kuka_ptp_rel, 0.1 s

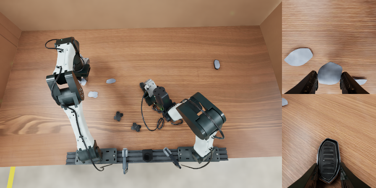R joints 36 113 32 48 -1 -1, 347 -3 14, 68 51 -53, 59 -81 -1, 30. L joints 11 145 125 -86 -3 15, 410 347 43, -27 3 -96, -6 -100 -1, 25. Camera 19 0 903, 32 3 -95, -2 -100 -4

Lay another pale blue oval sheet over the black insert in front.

R: GRIP(25.0)
L: PTP_REL {A1 -2.50, A2 -1.49, A3 -2.51, A4 1.15, A5 2.29, A6 -6.14}
L: GRIP(20.5)
